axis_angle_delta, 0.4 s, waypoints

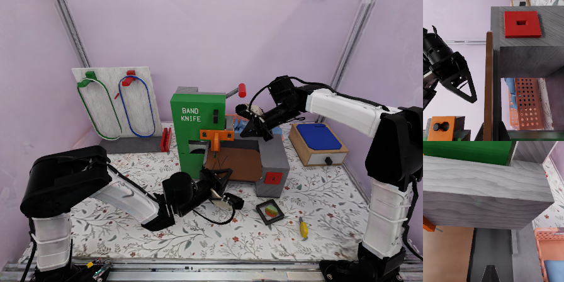R 382 -102 212, 10 76 -64, 99 -1 14, 0. L 250 -43 160, 64 -77 0, 1 1 -100, 12. Camera -174 6 647, 77 1 -64, 0 -100 -1

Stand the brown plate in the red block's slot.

right position: 0.0 0.0 0.0
left position: -1.0 0.0 0.4; gripper: 0.0
